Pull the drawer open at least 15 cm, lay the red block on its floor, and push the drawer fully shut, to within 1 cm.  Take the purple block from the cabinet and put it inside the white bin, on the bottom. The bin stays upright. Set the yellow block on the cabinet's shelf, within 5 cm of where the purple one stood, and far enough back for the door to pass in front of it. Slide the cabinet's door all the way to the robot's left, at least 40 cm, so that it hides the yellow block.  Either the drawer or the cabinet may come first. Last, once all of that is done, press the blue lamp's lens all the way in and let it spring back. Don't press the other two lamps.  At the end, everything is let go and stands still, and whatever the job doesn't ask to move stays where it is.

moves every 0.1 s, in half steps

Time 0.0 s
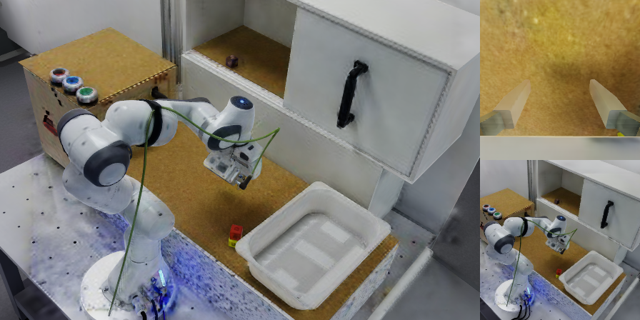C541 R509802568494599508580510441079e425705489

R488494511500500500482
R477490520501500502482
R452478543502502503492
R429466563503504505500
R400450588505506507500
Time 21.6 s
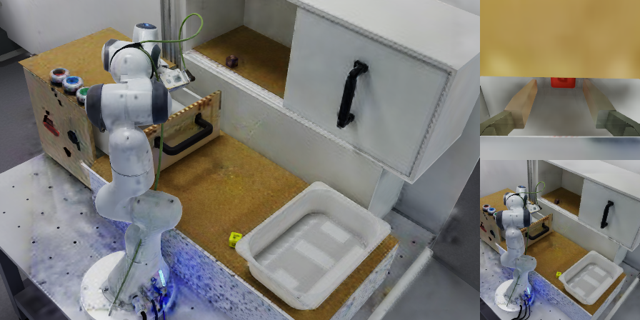C541 R429786639491599494568510573062e441699525

R560312447
R572322436
R597362415
R613400399
R628440386
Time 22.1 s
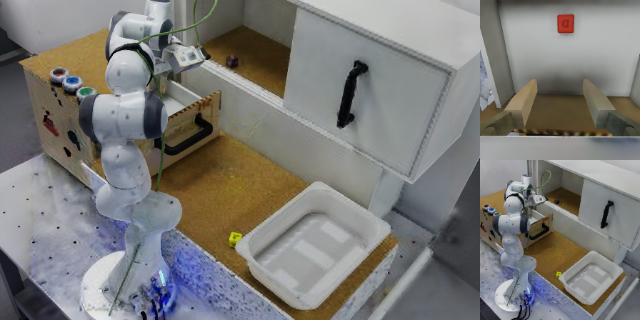C541 R444759626492600495568509573062e439699511

R634468377
R627488377
R617496381
R596510396
R580520409
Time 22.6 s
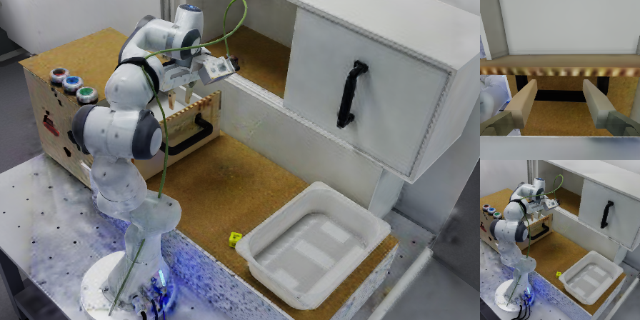C541 R466757608489599495568511572062e438700498

R558548429
R543572446504498495500
R520586472504498495500
R504590488504496495500
R485568506504496495500
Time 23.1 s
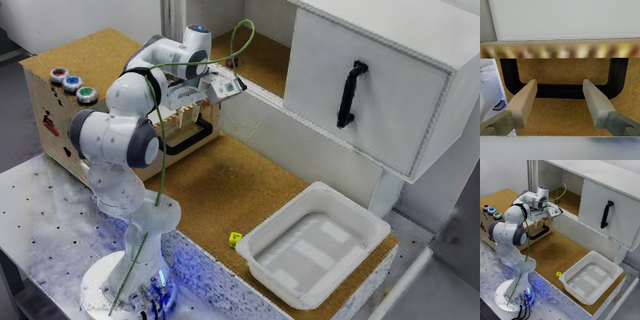C541 R471771602489599494569512572062e437702494

R472546519507496495500
R460518534507496495500
R450502544506498498500
R439494556
R431492566
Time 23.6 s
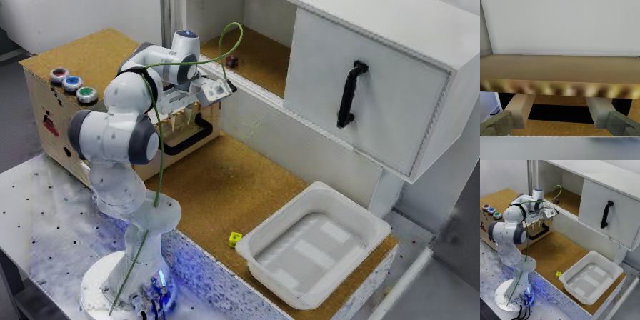C541 R464777606492600495567509574062e437701496

R418488585
R397488604
R383488616
R375488622503502505500
R375486622503504505500
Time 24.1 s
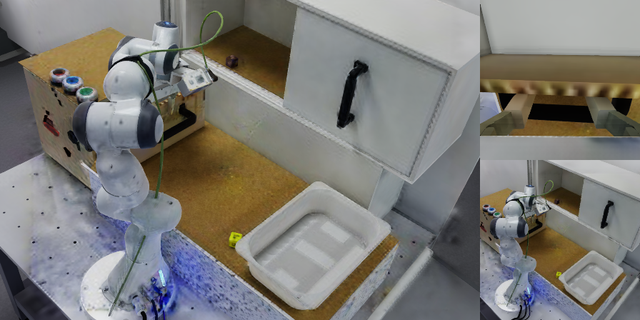C541 R447777621493600495567508574062e438699506

R379486621503504505500
R388486613503502505500
R398486606502502506500
R415484592502502506500
R427484581503502505500
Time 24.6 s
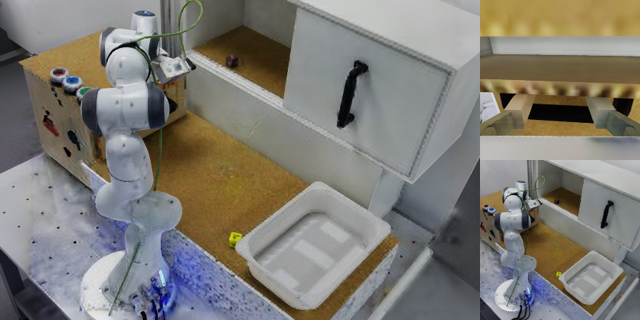C541 R428777637493600495567509574062e440699521

R446484563
R462484550
R474484540
R481484532
R484484530
